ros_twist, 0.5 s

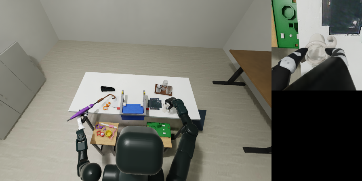R 618 -259 108, -1 13 -99, 100 5 0, 32, tips 8 70 189, 24 122 187, 7 87 132, -14 98 127, -34 112 121. L 464 470 170, 84 -39 39, 44 90 -5, 29, tips 10 99 184, 1 136 195, 15 94 146, 37 102 140, 57 114 132. Camera -41 1 1134, 62 4 -78, 10 -99 2

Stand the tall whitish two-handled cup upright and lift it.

right_twist: {linear: {x: 0.002, y: 0.000, z: -0.024}, angular: {x: -0.20, y: 0.03, z: -0.01}}
right_gripper: {position: 0.013}
right_thumb: {thumb_x: 0.000, thumb_y: 0.000, thumb_z: 0.000}
right_index: {index_x: 0.000, index_y: 0.000, index_z: 0.000}
right_middle: {middle_x: 0.000, middle_y: 0.000, middle_z: 0.000}
right_ring: {ring_x: 0.000, ring_y: 0.000, ring_z: 0.000}
right_little: {little_x: 0.000, little_y: 0.000, little_z: 0.000}
left_twist: {linear: {x: 0.000, y: 0.000, z: 0.000}, angular: {x: 0.00, y: 0.00, z: 0.00}}
left_gripper: {position: 0.010}
left_thumb: {thumb_x: 0.000, thumb_y: 0.000, thumb_z: 0.000}
left_index: {index_x: 0.000, index_y: 0.000, index_z: 0.000}
left_middle: {middle_x: 0.000, middle_y: 0.000, middle_z: 0.000}
left_ring: {ring_x: 0.000, ring_y: 0.000, ring_z: 0.000}
left_little: {little_x: 0.000, little_y: 0.000, little_z: 0.000}
